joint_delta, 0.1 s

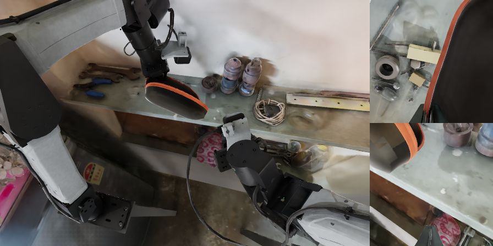R joints 60 91 31 28 23 14, 254 -5 79, 73 48 -49, 54 -84 -1, 0. L joints -14 115 100 -69 3 49, 395 201 116, 9 -8 -99, -89 -45 -5, 5. Camera 54 -3 554, 41 20 -89, 23 -97 -11

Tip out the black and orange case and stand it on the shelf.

R557493564340623623500 L484474442594616432495
